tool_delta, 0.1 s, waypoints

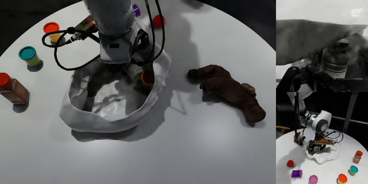R -20 533 371, 13 98 13, 74 -19 65, 73. Camera 563, 0 89 46, 100 0 0

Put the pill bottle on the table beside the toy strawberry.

R493495507502499500457
